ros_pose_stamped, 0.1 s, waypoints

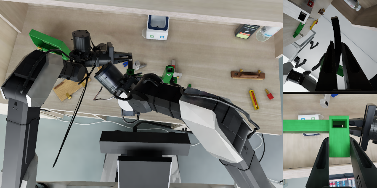R 362 41 197, 59 5 -80, 2 100 8, 26. L 464 54 127, 21 -94 -27, 66 -7 75, 8. Camera 152 -2 830, 23 0 -97, 2 -100 0
right_pose: {position: {x: 0.3620, y: 0.0406, z: 0.1975}, orientation: {x: 0.022, y: 0.949, z: 0.033, w: 0.312}}
right_gripper: {position: 0.0259}
left_pose: {position: {x: 0.4644, y: 0.0541, z: 0.1275}, orientation: {x: 0.717, y: 0.346, z: -0.139, w: 0.589}}
left_gripper: {position: 0.0077}

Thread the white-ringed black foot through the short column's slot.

right_pose: {position: {x: 0.3638, y: 0.0396, z: 0.1973}, orientation: {x: 0.024, y: 0.948, z: 0.031, w: 0.317}}
right_gripper: {position: 0.0000}
left_pose: {position: {x: 0.4650, y: 0.0534, z: 0.1221}, orientation: {x: 0.711, y: 0.360, z: -0.171, w: 0.580}}
left_gripper: {position: 0.0000}
